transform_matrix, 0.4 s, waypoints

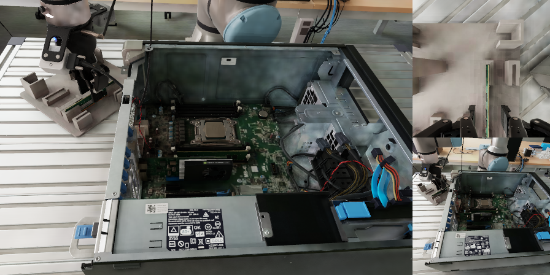R 216 -301 44, 0 0 -100, 65 76 0, 36. Camera 741 -111 486, -66 10 -75, 7 100 7
matrix: -0.759 0.651 -0.004 0.216 0.651 0.759 -0.001 -0.301 0.003 -0.003 -1.000 0.044; gripper: 0.036

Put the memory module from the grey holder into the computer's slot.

matrix: -0.760 0.650 -0.004 0.216 0.650 0.760 -0.001 -0.301 0.003 -0.004 -1.000 0.044; gripper: 0.000
